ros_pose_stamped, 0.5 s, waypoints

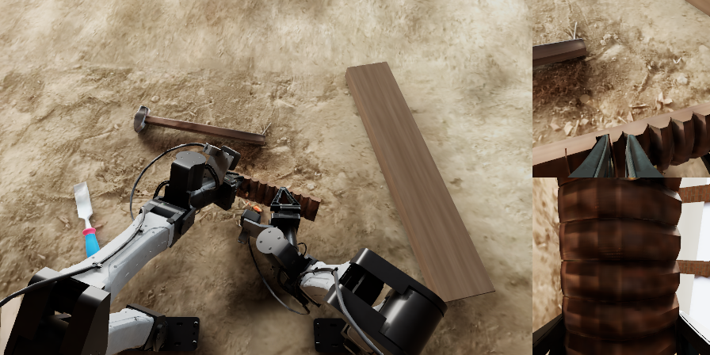R 299 -57 76, 94 4 -34, 34 -8 94, 72. L 345 52 112, 57 -54 -62, -55 -81 20, 14. Camera 27 -22 853, 40 0 -92, 1 -100 0
right_pose: {position: {x: 0.2986, y: -0.0574, z: 0.0758}, orientation: {x: 0.594, y: 0.564, z: 0.432, w: 0.377}}
right_gripper: {position: 0.0718}
left_pose: {position: {x: 0.3452, y: 0.0515, z: 0.1123}, orientation: {x: 0.872, y: -0.224, z: 0.379, w: 0.214}}
left_gripper: {position: 0.0138}

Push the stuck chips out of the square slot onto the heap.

right_pose: {position: {x: 0.2992, y: -0.0576, z: 0.0771}, orientation: {x: 0.598, y: 0.559, z: 0.432, w: 0.379}}
right_gripper: {position: 0.0547}
left_pose: {position: {x: 0.3362, y: 0.0549, z: 0.1063}, orientation: {x: 0.873, y: -0.223, z: 0.376, w: 0.214}}
left_gripper: {position: 0.0131}
